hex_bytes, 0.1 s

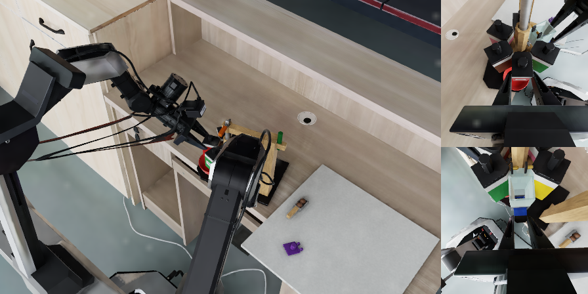R 37 958 726, -12 70 70, 98 -1 17, 23. L -41 938 838, 77 57 -27, -31 -2 -95, 34. Camera 1073, 0 75 66, 100 0 0

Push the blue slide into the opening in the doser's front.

7FF8087FF80480680EA3F800800800800800800FFF
